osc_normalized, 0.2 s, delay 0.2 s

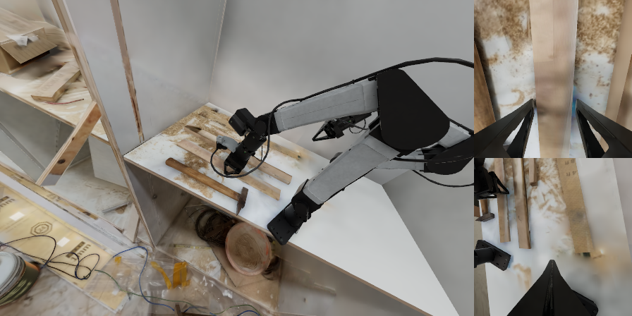R 154 -112 168, 31 35 -88, 37 -90 -23, 0. L 275 237 14, 20 11 -97, 45 -89 -1, 64. Camera 56 554 420, 41 -62 -67, -61 -73 30

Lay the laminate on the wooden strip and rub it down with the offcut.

[0.000, 0.000, 0.000, 0.000, 0.000, 0.000, 1.00, 0.095, -0.150, 0.146, 0.014, -0.033, 0.011, -0.31]
